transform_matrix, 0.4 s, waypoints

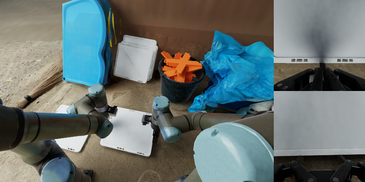R 281 -87 14, 0 -1 -100, 98 -17 0, 88. L 337 224 28, 0 1 -100, -98 18 0, 0. Camera -126 4 853, 67 4 -74, 6 -100 0
right matrix: 0.174 0.985 -0.003 0.281 0.985 -0.174 -0.007 -0.087 -0.008 -0.002 -1.000 0.014; gripper: 0.088
left matrix: -0.179 -0.984 -0.002 0.337 -0.984 0.179 0.005 0.224 -0.005 0.003 -1.000 0.028; gripper: 0.000

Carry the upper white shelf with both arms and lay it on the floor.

right matrix: 0.185 0.983 0.006 0.283 0.983 -0.185 -0.002 -0.089 -0.001 0.006 -1.000 0.011
left matrix: -0.177 -0.984 -0.003 0.337 -0.984 0.177 -0.004 0.217 0.005 0.002 -1.000 0.024
